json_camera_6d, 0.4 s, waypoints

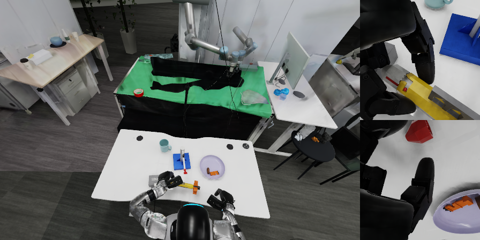R 237 525 1030, -45 53 72, 14 -75 65, 46, tips -11 56 133, -10 111 130, -48 45 62. L -43 430 1062, 41 69 59, -10 68 -73, 27, tips 5 -71 131, 6 -103 130, -40 -46 63. Camera 1163, 2 -66 -75
{"right": {"position": [0.237, 0.525, 1.030], "rotation": [-0.880, -0.395, -0.263, 0.143, -0.749, 0.647], "gripper": 0.046, "thumb": [-0.011, 0.056, 0.133], "index": [-0.010, 0.111, 0.130], "middle": [-0.048, 0.045, 0.062]}, "left": {"position": [-0.043, 0.430, 1.062], "rotation": [0.906, -0.244, -0.344, -0.095, 0.676, -0.730], "gripper": 0.027, "thumb": [0.005, -0.071, 0.131], "index": [0.006, -0.103, 0.130], "middle": [-0.040, -0.046, 0.063]}}

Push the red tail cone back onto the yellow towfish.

{"right": {"position": [0.241, 0.532, 1.031], "rotation": [-0.875, -0.414, -0.250, 0.160, -0.735, 0.658], "gripper": 0.052, "thumb": [-0.011, 0.056, 0.133], "index": [-0.010, 0.111, 0.130], "middle": [-0.048, 0.045, 0.062]}, "left": {"position": [-0.043, 0.429, 1.062], "rotation": [0.906, -0.244, -0.344, -0.095, 0.676, -0.730], "gripper": 0.000, "thumb": [0.005, -0.071, 0.131], "index": [0.006, -0.103, 0.130], "middle": [-0.040, -0.046, 0.063]}}
